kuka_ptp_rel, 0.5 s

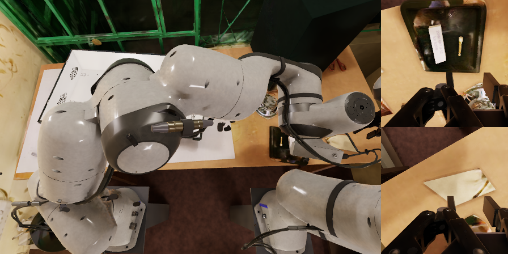R joints -30 -6 -18 -149 -6 136 -17, 266 -606 121, -11 6 -99, 45 89 0, 44. L joints -42 37 -34 -96 39 129 -84, 266 -351 126, 20 -6 -98, 19 98 -2, 45. Camera 3 1 833, 37 4 -93, 2 -100 -4

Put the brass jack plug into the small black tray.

R: GRIP(43.8)
L: PTP_REL {A1 0.04, A2 0.08, A3 -0.03, A4 0.12, A5 -0.29, A6 -0.22, A7 0.18}
L: GRIP(44.4)
